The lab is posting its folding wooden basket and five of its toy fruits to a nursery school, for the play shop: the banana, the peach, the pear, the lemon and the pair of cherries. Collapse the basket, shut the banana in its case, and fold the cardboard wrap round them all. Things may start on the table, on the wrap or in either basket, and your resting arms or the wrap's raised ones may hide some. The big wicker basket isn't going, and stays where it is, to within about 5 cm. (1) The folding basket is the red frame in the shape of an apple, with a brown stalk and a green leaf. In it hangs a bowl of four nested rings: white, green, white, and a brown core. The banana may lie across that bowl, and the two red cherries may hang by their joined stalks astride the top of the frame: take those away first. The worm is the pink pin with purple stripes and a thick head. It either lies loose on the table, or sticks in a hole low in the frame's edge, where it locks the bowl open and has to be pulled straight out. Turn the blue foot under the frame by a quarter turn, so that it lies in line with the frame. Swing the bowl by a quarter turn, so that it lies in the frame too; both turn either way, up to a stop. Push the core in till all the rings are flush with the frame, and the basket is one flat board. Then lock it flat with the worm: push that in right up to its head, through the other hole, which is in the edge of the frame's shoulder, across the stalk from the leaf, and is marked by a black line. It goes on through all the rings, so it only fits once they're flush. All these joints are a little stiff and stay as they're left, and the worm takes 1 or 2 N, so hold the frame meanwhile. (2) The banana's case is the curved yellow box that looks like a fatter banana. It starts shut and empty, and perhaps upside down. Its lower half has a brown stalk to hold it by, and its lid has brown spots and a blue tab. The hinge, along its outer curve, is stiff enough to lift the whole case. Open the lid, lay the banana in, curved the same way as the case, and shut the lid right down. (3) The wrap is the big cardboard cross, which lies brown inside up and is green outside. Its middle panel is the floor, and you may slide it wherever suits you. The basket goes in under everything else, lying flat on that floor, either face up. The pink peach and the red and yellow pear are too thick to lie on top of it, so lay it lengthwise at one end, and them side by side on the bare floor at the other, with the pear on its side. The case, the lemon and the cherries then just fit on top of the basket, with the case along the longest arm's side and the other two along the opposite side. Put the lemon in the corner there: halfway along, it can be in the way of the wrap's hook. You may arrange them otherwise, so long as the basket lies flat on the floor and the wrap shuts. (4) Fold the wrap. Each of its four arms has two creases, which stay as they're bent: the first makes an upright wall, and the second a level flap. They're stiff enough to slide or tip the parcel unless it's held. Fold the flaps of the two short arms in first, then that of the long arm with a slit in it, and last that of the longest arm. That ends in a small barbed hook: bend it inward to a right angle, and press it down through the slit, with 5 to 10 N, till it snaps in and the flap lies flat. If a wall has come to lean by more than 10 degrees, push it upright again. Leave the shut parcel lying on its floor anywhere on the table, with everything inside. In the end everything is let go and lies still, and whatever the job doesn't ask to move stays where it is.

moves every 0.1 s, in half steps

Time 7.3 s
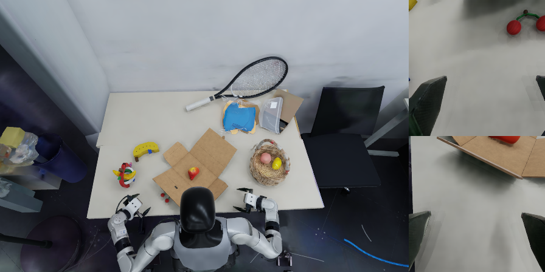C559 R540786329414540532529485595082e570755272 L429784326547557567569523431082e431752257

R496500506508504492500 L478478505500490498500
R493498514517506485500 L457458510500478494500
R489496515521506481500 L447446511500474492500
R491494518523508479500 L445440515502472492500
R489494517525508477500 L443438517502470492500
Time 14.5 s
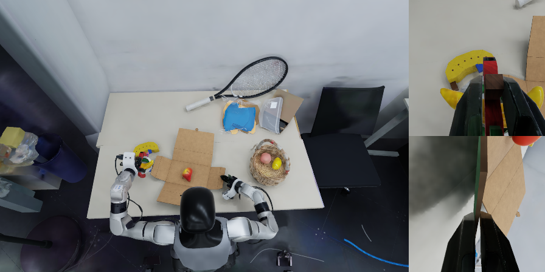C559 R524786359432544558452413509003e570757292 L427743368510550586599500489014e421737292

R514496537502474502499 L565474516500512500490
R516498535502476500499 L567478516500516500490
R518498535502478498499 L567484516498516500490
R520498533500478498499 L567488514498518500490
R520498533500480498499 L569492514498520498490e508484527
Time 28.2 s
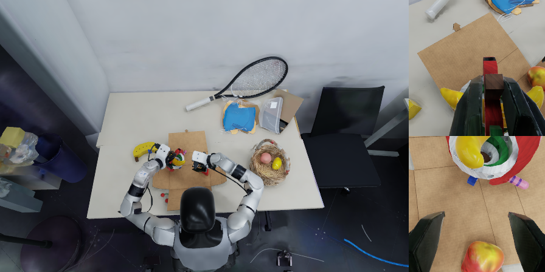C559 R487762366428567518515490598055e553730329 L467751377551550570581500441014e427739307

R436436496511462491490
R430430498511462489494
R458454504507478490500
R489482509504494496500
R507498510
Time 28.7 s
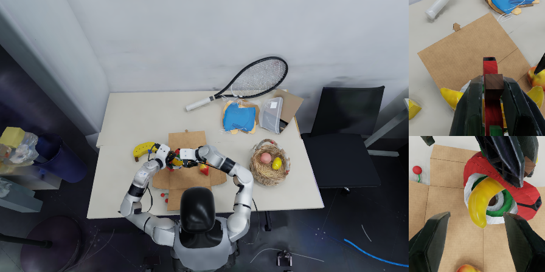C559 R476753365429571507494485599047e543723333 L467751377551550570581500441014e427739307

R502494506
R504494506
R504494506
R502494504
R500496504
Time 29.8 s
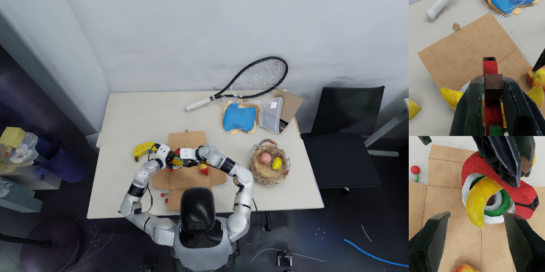C559 R476753365429570508494484599047e542723333 L467751377551550570581500441014e427739307

R474546506
R476554507500506498500
R480548507
R484540505
R492526502500502498461
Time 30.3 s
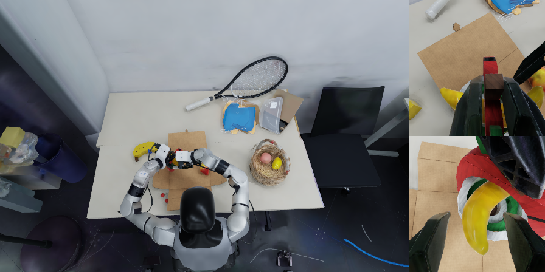C559 R470761367429570510497483599040e538728334 L467751377551550570581500441014e427739307

R498516500500502498461
R500512498500500498475
R500512494498500498485
R500510494498498498486
R500510494498498498486
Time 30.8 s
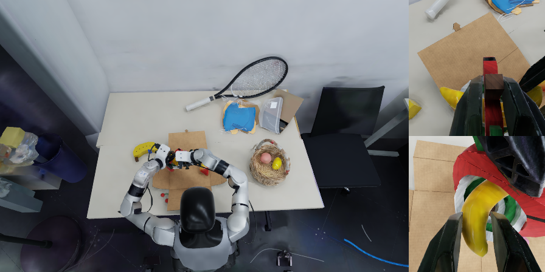C559 R470761367429570511498482598023e537728334 L467751377551550570581500441014e427739307

R500510494
R500508496
R500506498
R500506498
R511498491
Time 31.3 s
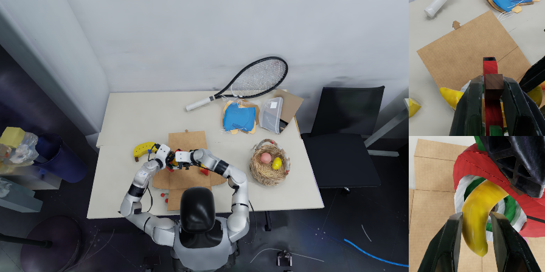C559 R470762367430570511497482598023e538728334 L467751376551551570581499441014e427739307

R521488485 L502496500
R534490472
R542492466 L496496502
R544492461 L496498502
R542492460
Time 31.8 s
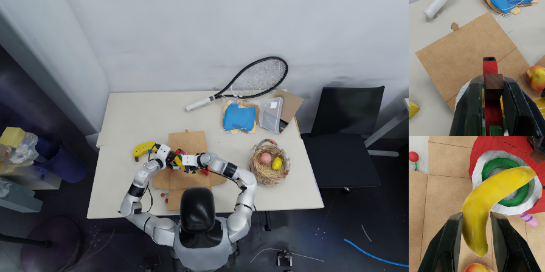C559 R480762361431572511497483598023e548728332 L467751376551550570581499441014e427739307

R540488462
R534486468
R526486473
R517482479
R515480485
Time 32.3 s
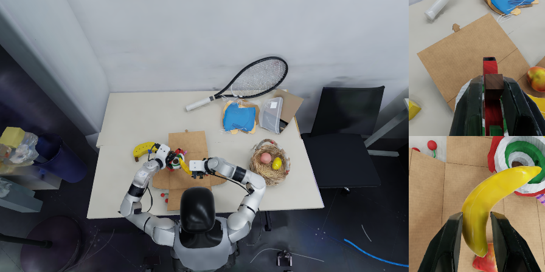C559 R487761355431572509497484599023e556728328 L467750377551550570581500441014e427739307

R513480491
R510480493
R508480494 L500504498
R510482495
R510482495
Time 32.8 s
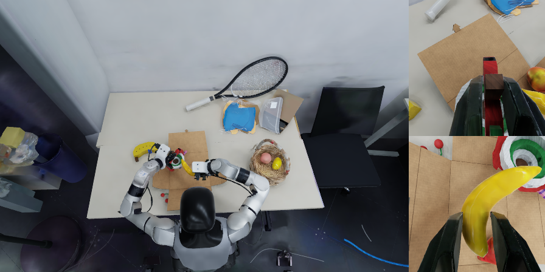C559 R490760353431572509496484599023e560727326 L467750377551549570581500441014e427739307

R506484498
R500484500
R498488504
R500488504
R500488506
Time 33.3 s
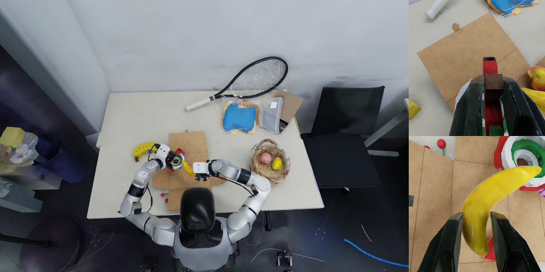C559 R491759352431572509496484599023e561726326 L467751377551550570581500441014e427739307

R500488506
R498490504
R498494504
R500496502
hold
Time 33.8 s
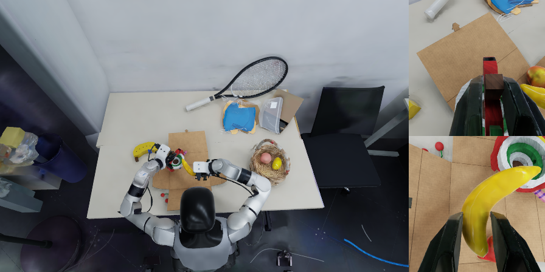C559 R491758352430571510497483599023e561726325 L467751377551550570581500441014e427739307

hold
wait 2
R507496510506514506490
R515492519511530511490
R521492519513538513490
R521492517513538515490
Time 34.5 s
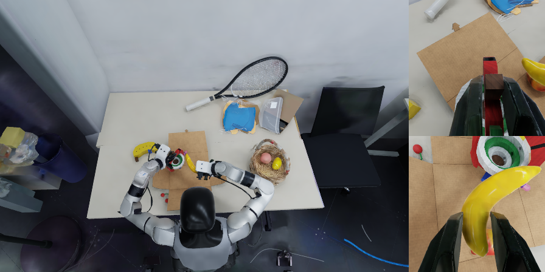C559 R494757356429565527516477596023e565728322 L467751377551550570581500441014e427739307

R523494515513538515490
R525494515515538515490
R525496511515538517490
R527498510513538517490
R528498508513538519490
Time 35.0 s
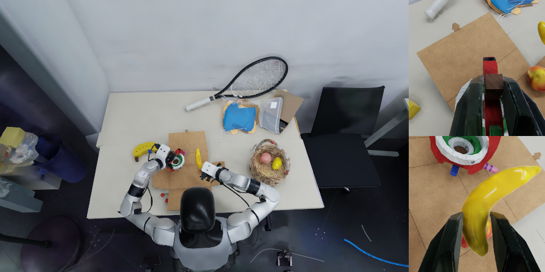C559 R501758360435553555548472583023e570733316 L467751377551550570581500441014e427739307

R530498506513538519490
R532502502511538519490
R534502500511538519490
R536506496511538521490
R538508494511538521490
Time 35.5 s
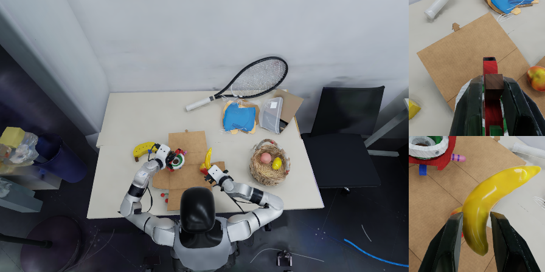C559 R509760360450542576575477562023e574739308 L467751377551550570581500441014e427739307

R539508492511538519490
R539508490511538519490
R537514484509538519490
R539516482509538521490
R539518476507538520490
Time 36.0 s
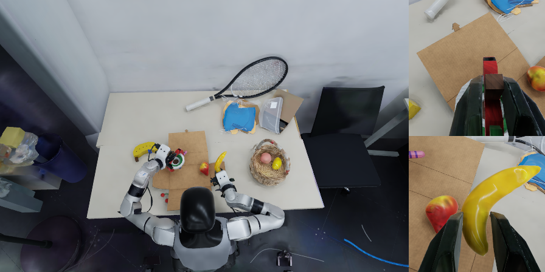C559 R520764359473531591593486533023e575746299 L467751377551550570581500441014e427739307

R540520474505538518490
R540522470503536518490
R540526466503536518490
R542528462501538518490 L501500488498514506490
R542528462501538518490 L499500476495528510490
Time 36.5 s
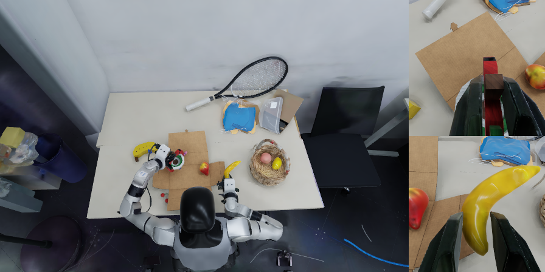C559 R531769353500528596600499501023e573753288 L467750375554551567578501438014e426738306

R542532458499538518490 L498502468493538512490
R541532454497538518490 L498506464493540512490
R541534450497538516490 L496506458493542514490
R539534448495538516490 L497506454491544514490
R539536446495540514490 L497506450491544516490
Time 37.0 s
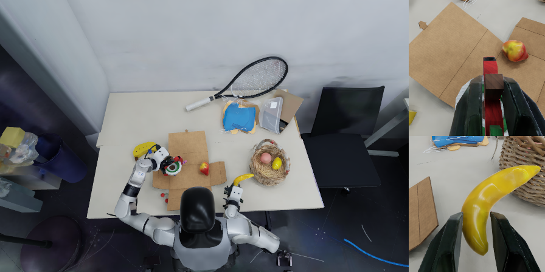C559 R543777345528531591594510468023e569758276 L466750366567559546555503416014e424732304

R537534444493540514490 L495508450491542516490
R538536440491540514490 L491510447491542516490
R536536436491538514490e462508436 L491508447489542515490
R527544443493532510490e456510437 L491506447489540517490
R523550455496526506490 L491506449489540517490
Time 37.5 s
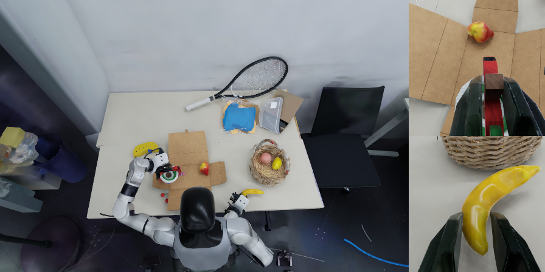C559 R553785334552538576578515439023e562761266 L466750355570569519524503403014e423728303

R507544476498512502490 L492508467491524512490
R495542484 L493508486494510506490
R489526489 L496506498
R485516489496496504490e487500485 L496504500
R485516487492494504519e489498483
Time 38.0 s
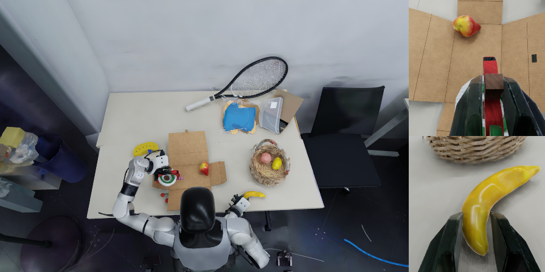C559 R555789333557536574574516435024e558762264 L465750352568572512516501401014e424727303

R483514487492494504519
R483512487492494504513
R483506489496496504500
R484504491498496504500
R488500495
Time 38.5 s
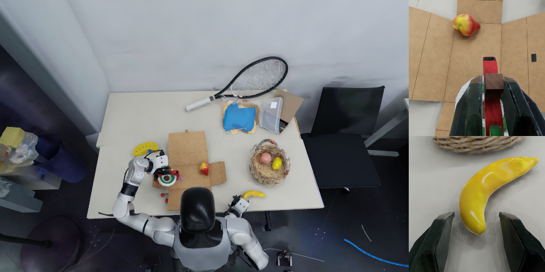C559 R554791332555540574575515436039e557762262 L464751352568572512516500401014e424727303

R494498498
hold
hold
R492472494500496500500
R487444487500494500500
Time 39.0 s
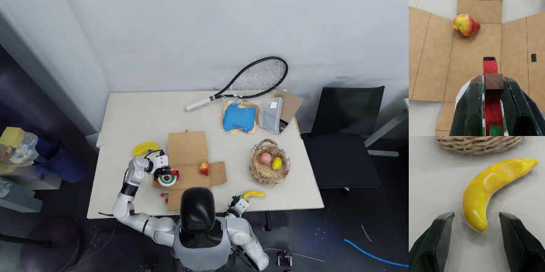C559 R553789331554540574576515437039e558761262 L465751352569572512516500401014e424727303

R487442489500494500500
R480460499504480500500
R476478507506466498500e523470487
R471486510508456498500e531464490 Le498486496
R469488516510456501500 Le498486496
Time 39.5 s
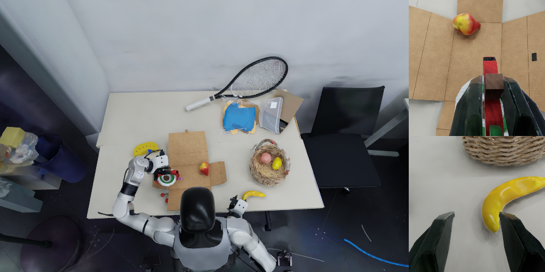C559 R547782331536537586588516456039e563755259 L464750352568572512516501401014e424727303

R471488520510456501500
R471496516508456502500 L502504498
R471498514508456500500
R473498514508456498500 L500496502
R471496516508458496500
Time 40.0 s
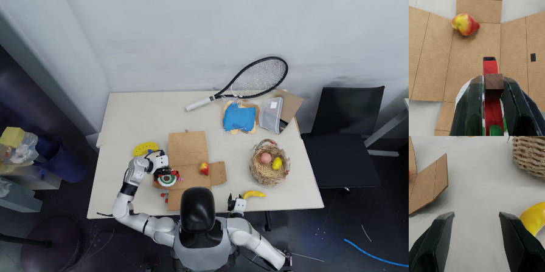C559 R539780334503531595598518491039e571749263 L465751352568572511516500401014e423726303

R471496518508458496500
R469494520508458496500
R469494520508458496500
R467494520508458494500
R467494522510458495500
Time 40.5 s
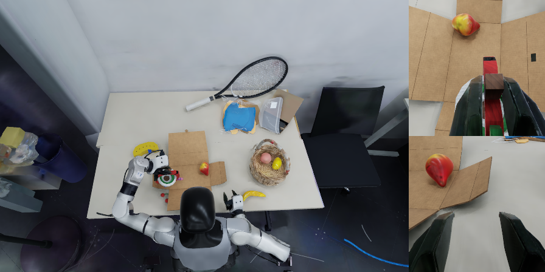C559 R530779337470526592595515526039e575746270 L464751352568572511516500401014e423726303

R465494522510456493500 Le500488496
R465496522508458492500 Le500486496
R463496522506458492500
R463500522507458490500 L502508496
R461500522507458490500
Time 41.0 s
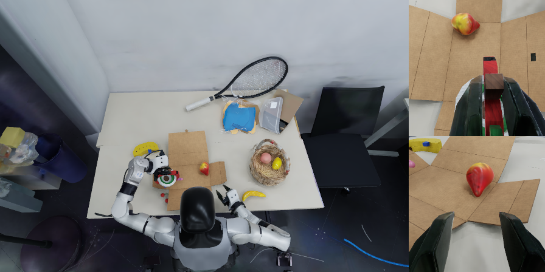C559 R520777341441521578580508559039e577746279 L464751352568572511517500401014e423724302

R461500524507458488500
R461500524505458488500
R458500526505460486500
R456498526505460486500
R454498527505460486500
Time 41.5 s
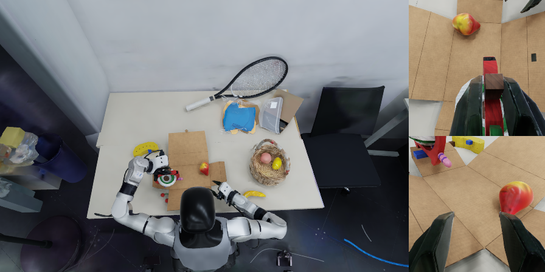C559 R508776344418523553554498584039e576748291 L464751352568572512517500401014e423724302

R454498527503460486500
R452496529503462486500
R452494531501462484496
R450494531501462484500
R448494533499464482500
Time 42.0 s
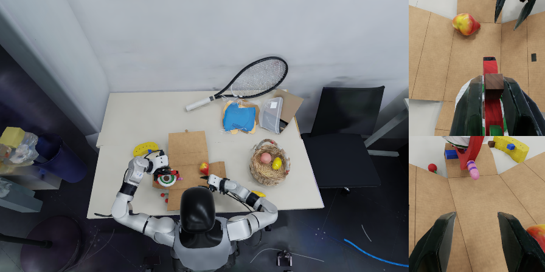C559 R494775347408531523521492597036e570750306 L464751352568572512517500401014e423724302

R448494533497464482500
R470494528499480488500
R476494529497484488500
R472488528497484490500
R466480532499482490500 Le500488498
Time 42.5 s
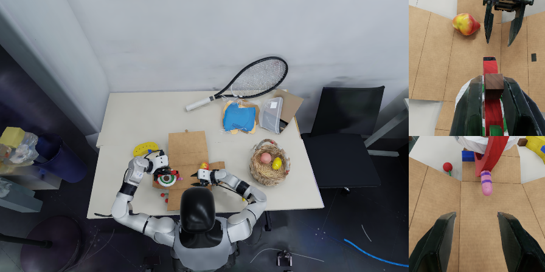C559 R484776349409541500498495600036e560749318 L464751352568572512517500401014e423724302

R482484529498490494500 Le500488498
R484484527498494496500
R485480525498494498500 L500506498
R483476525500494498500
R484478527500496498500 L500496502
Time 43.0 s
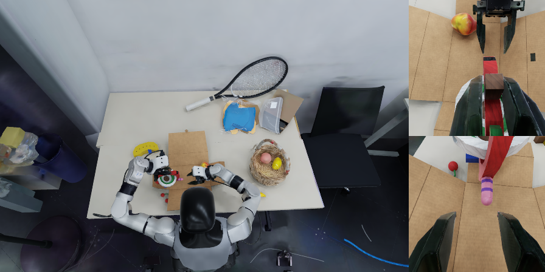C559 R480777350412547490488499599036e554748323 L464751352568572511516500401014e423723302

R485476525500496498500
R485476525500496500500
R485474525500496500500
R489476523
R495474524
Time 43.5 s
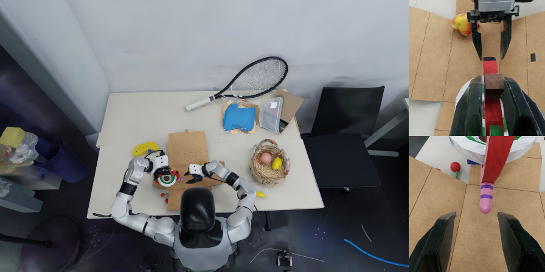C559 R478777351415549483482502598036e549747326 L465751352568572511516500401014e423722302

R497474522504504504500
R495472522506504506500
R495472520506504506500
R495472520506504506500
R495474518504504506500
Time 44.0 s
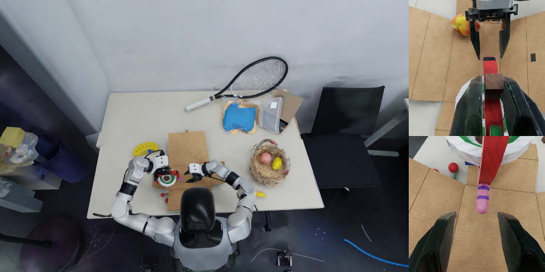C559 R477776352414549484483501598036e549746327 L464751352568572511516500401014e423722302

R497482512502504504500
R500490506
R500496502
hold
hold
hold
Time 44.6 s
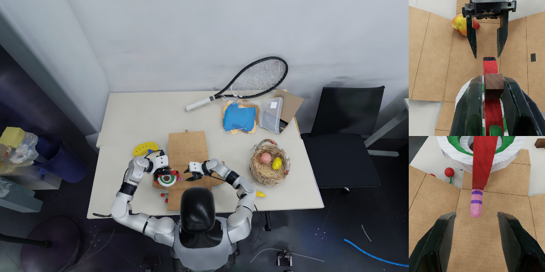C559 R477774353413548486484500599036e548746327 L464751352568572511516500401014e423722302

R488510499
R478520497498502502500
R470530496498504502500
R470536494500506502500
R476538495
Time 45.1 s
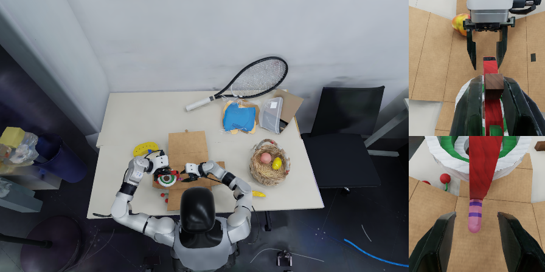C559 R471777353412545488486501599036e545748327 L464751352568572511516500401014e423722302

R482532495
R492524496498500498495
R498518496498500498495
R500514494498498498494
R498512492498498498494
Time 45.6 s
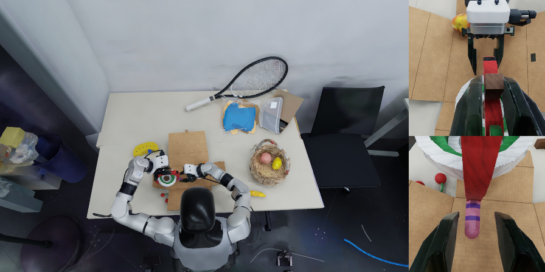C559 R470779353411545489488500599030e543749327 L464751352568572511516500401014e423722302

R500512492498498498494
R500512492500498498494
R500508494500498498494
R500504496500500498494
R500502498500500498494
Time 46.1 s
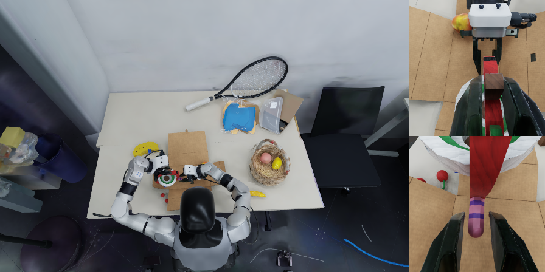C559 R470780352412546488487501599019e543750326 L464751352568572511516500401014e423722302

R500502498500500500494
R500502502500500500494
R500500502500500500494
R502502500500500500495
R500500500500500500495
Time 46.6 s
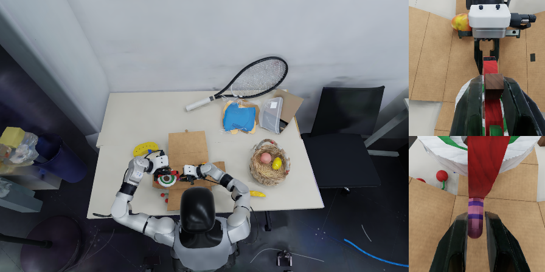C559 R470780352412546488487501599013e543750326 L465751352568572511516500401014e423722302

R500500500500500500495
R500500500500500500495
R500500500500500500507
hold
hold
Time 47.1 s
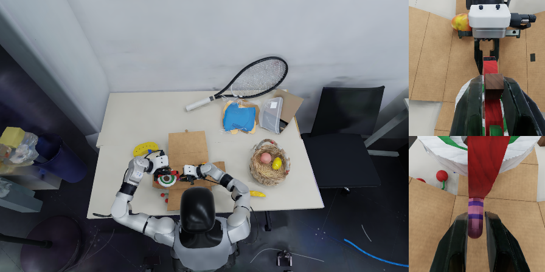C559 R470780352412546488487501599013e543750326 L465751352568572511516500401014e423722302

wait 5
R506502500
R512504501
R518504501
R520506503
R526508504
R534510506
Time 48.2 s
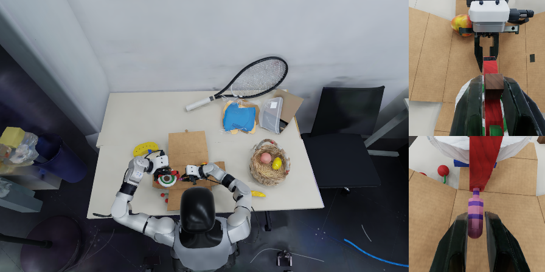C559 R473781353412545488487501599013e545750326 L465751351569572511516499401014e423722302

R540512506
R540512508
R540512508
R540512508
R528508506
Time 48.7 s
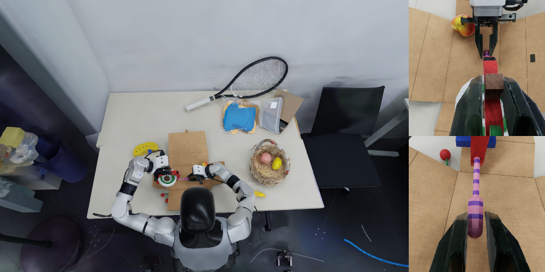C559 R481784354412545488487501599013e548751324 L465751352569572511516500401014e423722302

R524508505
R524506505
R526506507
R518504505
R518506505
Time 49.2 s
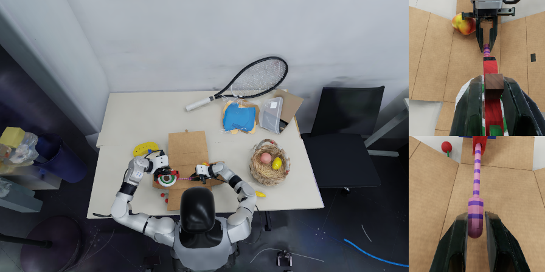C559 R484785354412545487486500599013e550751323 L465751352568572511516500401014e423722302

R522508505
R524510505
R526512505
R524514505496504496500
R520514505496504496500
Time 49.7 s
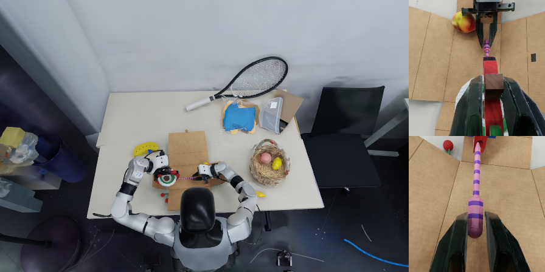C559 R487784355411544487485498599013e551751323 L464751352568572511516500401014e423722302

R514514503496504496500
R512514503496504496500
R512514503496506496500
R512514503496506496500
R508512502496504496500
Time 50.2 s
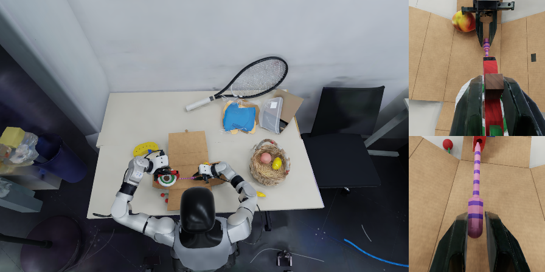C559 R487784355411544487485498599013e552751323 L464751352568572511516500401014e423722302

R508512500496504496500
R508512500494504496500
R514492503498516498490
R520474505500528500490
R526462494496534504490
R521452485493534510490
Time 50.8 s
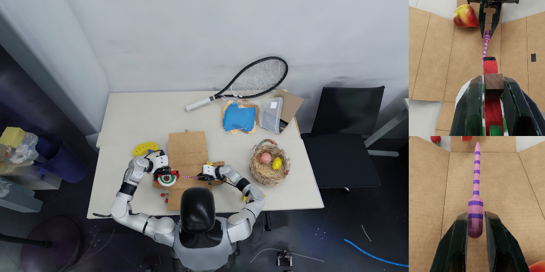C559 R493783355412547502503501600012e560749318 L464751352568572511516500401014e423722302

R525450483493536512490
R529456480489538511490
R523460477487538509490
R515462479487538509490
R503468480487538509490
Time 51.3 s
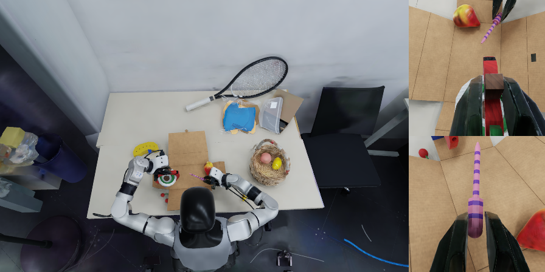C559 R501778351415546524533512594012e571746308 L464751352568572511516500401014e423722302

R501474482485540509490
R495480486486540507490
R491484487486540505490
R484490493486540505490
R480496493486538505490
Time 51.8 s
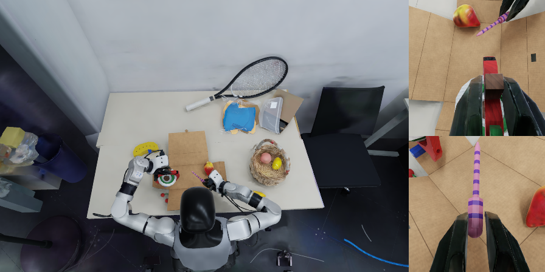C559 R500776348424548544559523577012e572747304 L464751352568572511516500401014e423722302

R478502497486538503490
R478506501486538503490
R474514504484538503490
R471518508482540501490
R469524516482540501490
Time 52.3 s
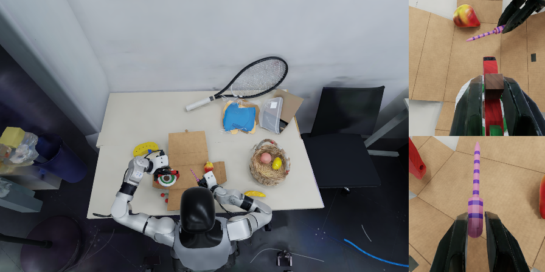C559 R493778349438553558578532554012e564757306 L464751352568572511516500401014e423722302

R471530524482542499490
R468536534482542499490
R468540540484544499490
R476550539486538497490
R482554533490530497490
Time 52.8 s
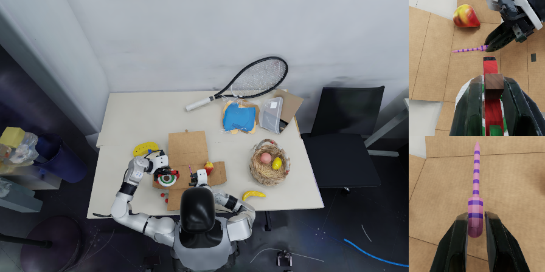C559 R486788357458562566590537524012e549765308 L464751352568572511516500401014e423722302

R489544519496516498490 Le500490498
R495534510500508498490 Le500490498
R494514502
R496508496 L500506498
R498508492498498498514
